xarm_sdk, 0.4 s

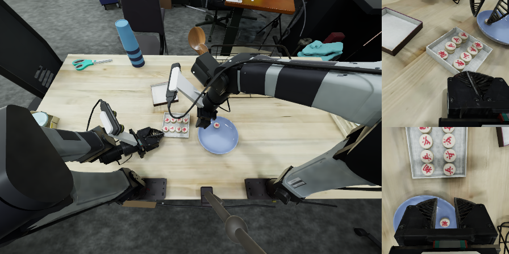R 264 28 63, 2 28 -96, 100 -6 1, 34. L 206 181 31, 52 -77 -37, -79 -60 14, 0. Camera 21 65 525, 40 -1 -92, 0 -100 2
right.set_servo_cartesian([263.7, 28.0, 62.8, 179.4, -16.1, 87.0])
right.set_gripper_position(309)
left.set_servo_cartesian([206.1, 180.7, 31.0, 159.7, -66.9, -34.1])
left.set_gripper_position(0)

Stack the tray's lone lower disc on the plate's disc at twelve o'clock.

right.set_servo_cartesian([279.3, 145.7, 56.6, 179.1, -15.4, 87.1])
right.set_gripper_position(298)
left.set_servo_cartesian([204.1, 181.6, 26.3, 161.9, -65.5, -36.1])
